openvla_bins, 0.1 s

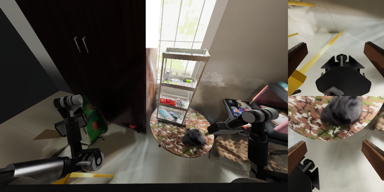R 478 270 655, 0 60 80, 100 1 0, 74. L -461 283 667, 0 84 55, 75 -37 56, 74. Base. Camera 966, -2 -78 -63

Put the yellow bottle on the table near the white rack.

128 128 128 128 128 128 255 128 128 128 128 128 128 255 132 128 130
